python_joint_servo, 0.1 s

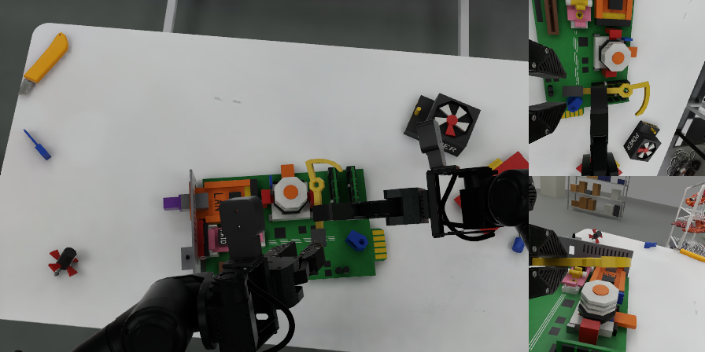R joints -38 -32 46 -68 -74 62 37, 404 -29 131, -6 90 -42, 26 -40 -88, 10. L joints -1 32 -40 -133 92 27 71, 326 0 184, 50 -33 -80, 5 -91 41, 29. Camera 128 38 1158, 31 3 -95, 10 -99 0
right.servo_j([-0.656, -0.559, 0.798, -1.195, -1.295, 1.088, 0.645])
right.gripper.move(0.010)
left.servo_j([-0.020, 0.553, -0.697, -2.313, 1.600, 0.470, 1.237])
left.gripper.move(0.029)

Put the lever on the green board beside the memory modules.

right.servo_j([-0.653, -0.555, 0.797, -1.197, -1.297, 1.087, 0.643])
right.gripper.move(0.000)
left.gripper.move(0.028)
